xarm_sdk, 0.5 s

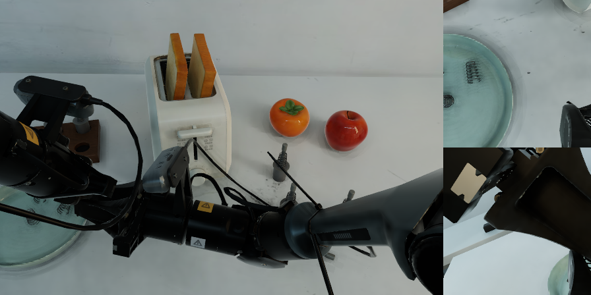R 319 184 136, 20 98 6, 93 -17 -34, 23. L 328 193 155, 47 -15 -87, -30 -95 0, 15. Camera 19 29 507, 73 -2 -68, -1 -100 2
right.set_servo_cartesian([318.5, 184.2, 135.6, -80.5, -70.0, -20.3])
right.set_gripper_position(193)
left.set_servo_cartesian([327.7, 192.9, 155.0, -179.8, -29.5, -17.7])
left.set_gripper_position(124)

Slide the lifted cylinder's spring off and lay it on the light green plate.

right.set_servo_cartesian([318.5, 169.2, 136.6, -80.3, -69.9, -20.8])
right.set_gripper_position(256)
left.set_servo_cartesian([345.0, 234.8, 147.3, -178.6, -33.3, -13.5])
left.set_gripper_position(89)
